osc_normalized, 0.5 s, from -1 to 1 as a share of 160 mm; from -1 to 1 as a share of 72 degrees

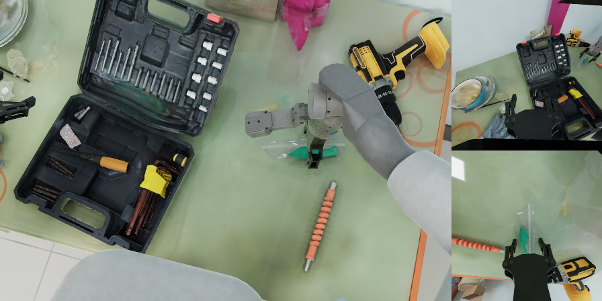R 459 -110 29, 0 0 -100, 96 29 0, 61. L 364 425 213, 76 -34 -56, -40 -92 2, 72. Camera 112 -27 1075, 27 7 -96, 26 -96 0

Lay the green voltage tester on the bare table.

[-0.002, -0.003, -0.037, -0.001, 0.000, -0.002, 0.77, 0.000, 0.000, 0.000, 0.000, 0.000, 0.000, -1.00]
